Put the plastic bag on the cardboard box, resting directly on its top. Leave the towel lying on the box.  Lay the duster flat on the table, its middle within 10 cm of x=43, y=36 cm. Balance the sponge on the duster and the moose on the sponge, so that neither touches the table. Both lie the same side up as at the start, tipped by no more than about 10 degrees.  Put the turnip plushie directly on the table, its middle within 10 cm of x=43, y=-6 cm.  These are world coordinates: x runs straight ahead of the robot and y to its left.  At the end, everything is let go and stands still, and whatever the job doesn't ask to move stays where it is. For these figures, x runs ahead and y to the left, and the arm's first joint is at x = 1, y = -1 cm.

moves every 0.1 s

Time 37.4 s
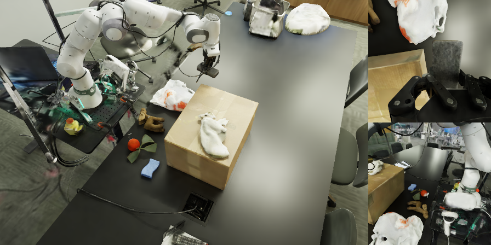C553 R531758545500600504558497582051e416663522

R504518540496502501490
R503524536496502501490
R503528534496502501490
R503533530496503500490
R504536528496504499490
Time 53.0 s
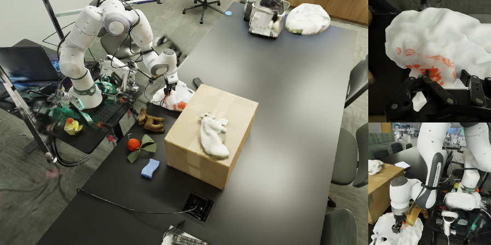C553 R474820555500600500547500588064e414662531

R499500500500500501460
R499500500500500501460
hold
hold
hold
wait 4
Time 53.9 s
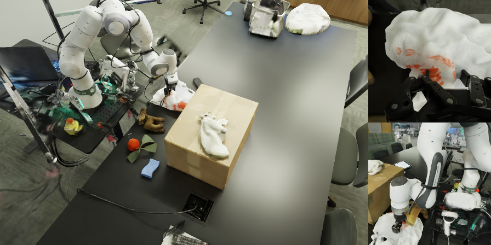C553 R474820555500600500547500588064e414662530

hold
R498487500
R498473500
R494452499
R491433499
R485419497
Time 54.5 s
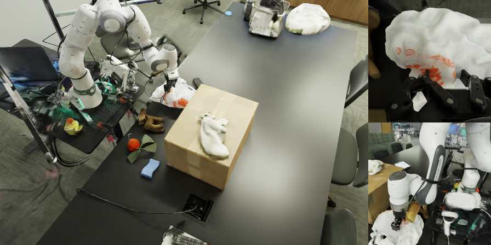C553 R474811556498600500546501589064e408655528

R480412496
R477410494
R476410493
R477411491
R479412490
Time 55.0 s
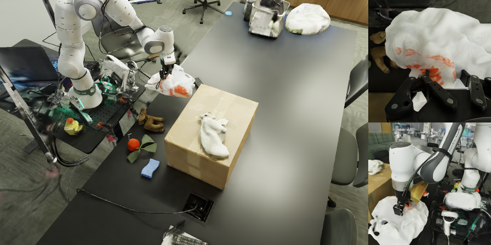C553 R469780554497600499546502589064e386639524

R483413488501499498490
R487414487501498498490
R494417482502497497490
R501419479502497497490
R514428473502497498490
